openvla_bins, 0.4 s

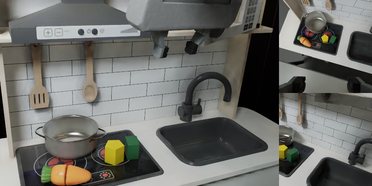R 59 -69 494, -20 86 46, 77 -15 61, 56. Camera 460, 6 -92 -38

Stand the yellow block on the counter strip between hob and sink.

94 181 169 136 46 101 209
